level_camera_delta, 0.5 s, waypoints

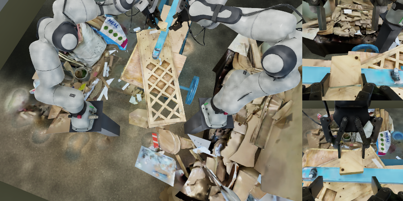R 119 878 774, -61 77 20, 31 0 95, 88. L 47 923 802, 61 76 -21, -31 -1 -95, 58. Camera 1222, -1 96 29, 100 1 0

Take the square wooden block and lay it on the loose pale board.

R464548517500495500500 L500500500500500500460
